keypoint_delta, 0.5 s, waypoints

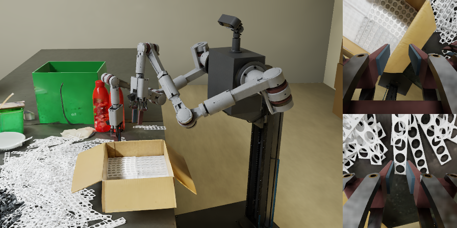R -265 797 1768, 0 100 2, 30 -2 95, 20. L -151 617 1606, -8 98 -17, -66 8 75, 34. Camera 839, 0 34 94, 100 0 0

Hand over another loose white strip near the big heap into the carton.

R500502503503499502500500493 L509483527484497495496499493
